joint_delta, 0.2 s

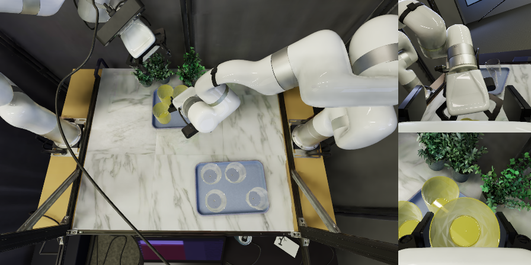R joints 0 14 -58 -73 45 -75, 137 20 158, 69 34 -64, 57 -80 19, 74. L joints 51 7 -60 -75 96 152, 145 80 325, -79 -60 -15, -52 77 -38, 89. Camera -282 -56 872, 33 0 -94, 1 -100 0

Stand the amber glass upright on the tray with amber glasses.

R443534489591415507472 L500500500500500500501
